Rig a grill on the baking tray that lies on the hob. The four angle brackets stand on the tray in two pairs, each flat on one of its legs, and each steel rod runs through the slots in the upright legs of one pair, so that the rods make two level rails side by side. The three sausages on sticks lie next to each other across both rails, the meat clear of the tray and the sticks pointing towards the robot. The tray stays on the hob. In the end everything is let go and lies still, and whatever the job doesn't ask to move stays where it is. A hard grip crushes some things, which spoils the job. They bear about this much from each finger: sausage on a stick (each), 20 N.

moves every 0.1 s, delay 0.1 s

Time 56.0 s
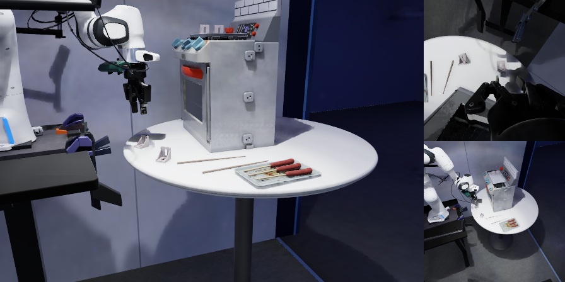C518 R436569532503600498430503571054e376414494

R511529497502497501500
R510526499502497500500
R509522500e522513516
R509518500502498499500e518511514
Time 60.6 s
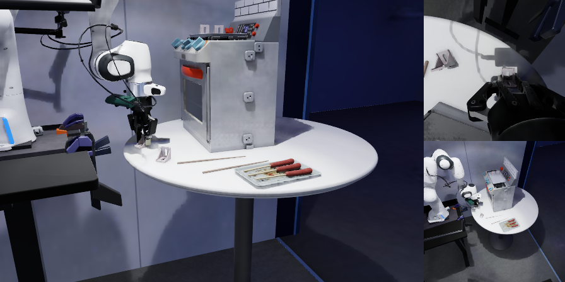C518 R439593531500600500424500566042e399429508

hold
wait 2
R499500499500500500483
R499500499500500500483
R499500499500500500487
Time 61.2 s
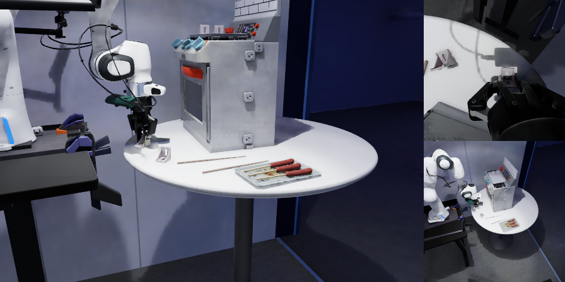C518 R439593531500600500424500565036e399429508

R499500499500500500489
R499500499500500500489
R499500499500500500489
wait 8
R499482499500497500490
R499465499500495500490
R499441499500490501490
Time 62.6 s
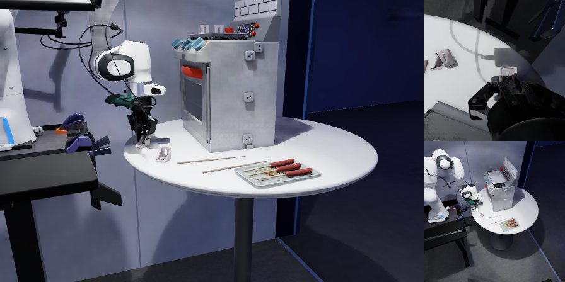C518 R439593531500600500423500564036e396427506

R498422499500486502490
R498408499501483502490
R496426498501488501490
R494426497501487500490
